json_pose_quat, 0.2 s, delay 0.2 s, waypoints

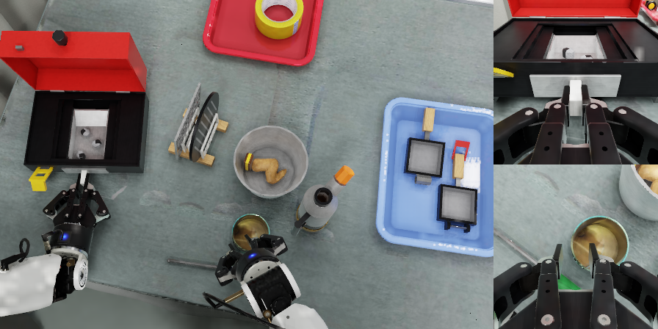R 303 1 72, 41 34 -85, 65 -76 1, 32. L 374 348 33, 95 18 -24, 19 -98 0, 13. Camera 156 -42 1052, 30 6 -95, 21 -98 0
{"right": {"position": [0.303, 0.001, 0.072], "rotation": [0.093, -0.902, -0.332, -0.261], "gripper": 0.032}, "left": {"position": [0.374, 0.348, 0.033], "rotation": [0.057, -0.785, -0.076, -0.613], "gripper": 0.013}}

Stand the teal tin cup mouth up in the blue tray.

{"right": {"position": [0.307, 0.006, 0.054], "rotation": [0.096, -0.902, -0.330, -0.261]}, "left": {"rotation": [0.063, -0.784, -0.074, -0.613], "gripper": 0.000}}
